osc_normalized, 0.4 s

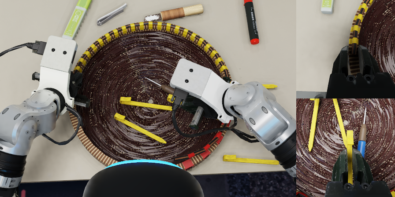R 302 -62 50, 25 61 -75, 93 -37 1, 7. L 361 151 47, 72 -17 -68, -23 -97 0, 14. Camera -2 0 864, 36 1 -93, 1 -100 -1

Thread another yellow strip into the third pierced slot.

[-0.042, -0.115, -0.004, -0.002, 0.001, -0.002, 1.00, 0.001, 0.003, 0.000, -0.007, -0.004, -0.004, 1.00]
